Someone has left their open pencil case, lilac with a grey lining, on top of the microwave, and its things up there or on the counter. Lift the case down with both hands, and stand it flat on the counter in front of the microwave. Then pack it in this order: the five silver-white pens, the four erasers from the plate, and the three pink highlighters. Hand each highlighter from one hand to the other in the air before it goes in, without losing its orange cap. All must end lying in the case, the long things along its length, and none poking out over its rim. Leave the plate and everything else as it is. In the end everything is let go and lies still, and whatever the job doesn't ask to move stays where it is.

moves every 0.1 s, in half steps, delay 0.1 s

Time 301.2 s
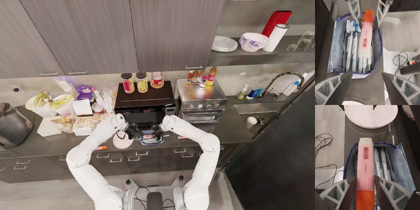C548 R486757393443582500500500600024e578684339 L462748391552585504508500400044e394680318

R490496501
hold
hold
hold
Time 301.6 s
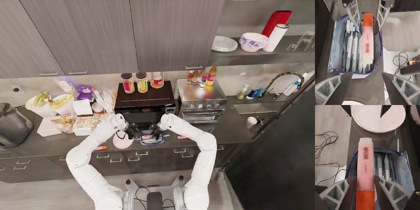C548 R483756393443582495491500600024e574684341 L462748391552585504508500400044e394680318

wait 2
L520512501
L538524505
L552538502500500500500
L554540504
L540532501
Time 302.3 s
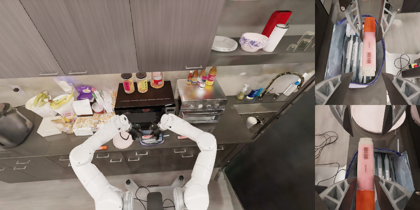C548 R483756393443582495491500600024e574684341 L470753392553585505510500400044e396681321

L524520500
L510508503500500500460
L506504500500500500460
L502502502500500500469
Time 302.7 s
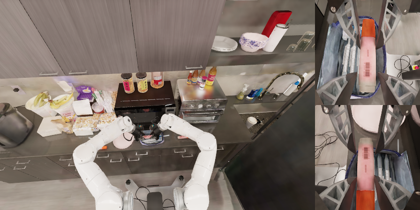C548 R483756393443582495491500600024e574684341 L474757392553585505509500400028e398683324

L502502502500500500476
L502502502500500500476
L502502500500500500476
R500500500500500502514 L500502500
R500500500500500502514
R520480501500502500512 L502518502488500499490
